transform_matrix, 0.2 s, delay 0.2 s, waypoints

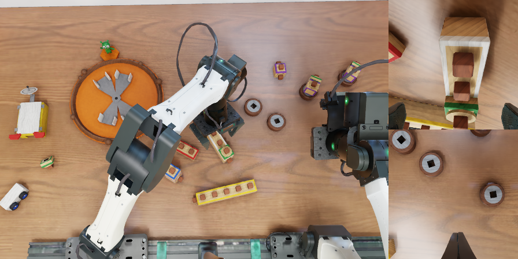R 238 -255 197, 44 -1 -90, 4 -100 3, 0. L 274 -31 64, -35 -11 -93, 48 -88 -7, 75. Camera 23 33 887, 32 0 -95, -1 -100 0
right matrix: 0.899 0.043 0.435 0.238 0.053 -0.999 -0.012 -0.255 0.434 0.034 -0.900 0.197; gripper: 0.000
left matrix: 0.809 0.476 -0.346 0.274 0.467 -0.877 -0.114 -0.031 -0.358 -0.069 -0.931 0.064; gripper: 0.075

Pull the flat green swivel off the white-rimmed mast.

right matrix: 0.912 0.004 0.410 0.230 0.003 -1.000 0.003 -0.269 0.410 -0.002 -0.912 0.211
left matrix: 0.868 0.497 -0.013 0.246 0.497 -0.867 0.020 -0.049 -0.002 -0.024 -1.000 0.098
